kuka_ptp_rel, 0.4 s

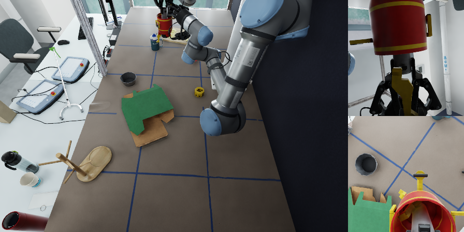R joints 50 -10 96 -140 124 107, 483 10 512, 0 7 -100, -82 -57 -4, 33. L joints -34 -114 -121 -165 -78 -196, 444 74 570, 56 -82 9, 81 57 11, 21. Camera 397 1103 1008, 1 -57 -82, -100 -3 1

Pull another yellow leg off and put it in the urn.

R: GRIP(0.3)
L: PTP_REL {A1 -0.31, A2 -3.38, A3 3.38, A4 0.02, A5 -0.23, A6 -0.21}
L: GRIP(0.2)
